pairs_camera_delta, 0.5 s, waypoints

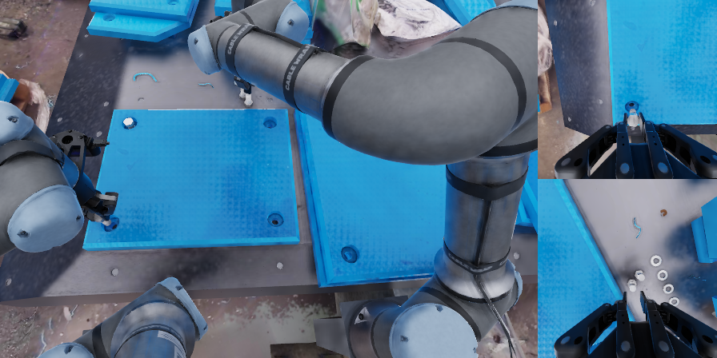R -54 -260 863, -5 45 89, 38 -82 44, 29. L -363 77 660, -5 46 89, 100 -1 7, 26. Camera 753, 5 -42 -91

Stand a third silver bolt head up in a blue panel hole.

R: position x=-5 y=+11 z=+23 rotation rx=+0.0 ry=-0.2 rz=-0.1 grip=-1 | L: position x=-1 y=+4 z=+14 rotation rx=+0.5 ry=-1.5 rz=+0.3 grip=-25
